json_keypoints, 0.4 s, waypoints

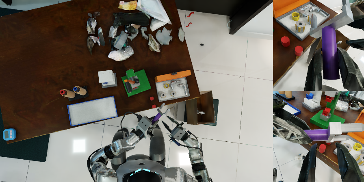R 221 -137 128, 71 67 -19, 70 -70 16, 26. L 223 -90 113, 56 -74 -37, -69 -66 28, 20. Camera 261 5 1189, 10 -1 -99, -5 -100 0
{"right": {"points": [135.7, -218.1, 151.8, 205.3, -121.3, 124.6, 237.6, -153.5, 132.2]}, "left": {"points": [156.0, -0.8, 157.1, 209.6, -103.1, 118.9, 237.3, -76.6, 107.7]}}

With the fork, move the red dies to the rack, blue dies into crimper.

{"right": {"points": [135.7, -218.1, 151.6, 205.3, -121.4, 124.5, 237.6, -153.6, 132.1]}, "left": {"points": [172.9, 8.2, 181.1, 255.0, -75.0, 152.1, 267.3, -59.4, 149.5]}}
